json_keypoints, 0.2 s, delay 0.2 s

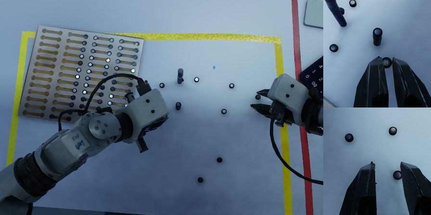R 301 -178 30, 31 66 -68, 90 -44 -1, 24. L 261 17 46, 31 -63 -71, -88 -47 3, 9. Camera 155 -1 689, 19 3 -98, 3 -100 -3
{"right": {"points": [263.1, -258.0, 111.7, 280.5, -168.5, 30.5, 320.5, -187.9, 29.9]}, "left": {"points": [223.5, 93.5, 131.3, 247.9, 10.7, 46.8, 273.7, 24.3, 45.9]}}

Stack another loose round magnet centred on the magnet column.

{"right": {"points": [265.6, -269.8, 111.5, 282.9, -181.3, 29.2, 323.4, -201.3, 28.6]}, "left": {"points": [230.6, 90.1, 137.0, 260.9, 8.3, 54.0, 278.6, 17.6, 53.7]}}
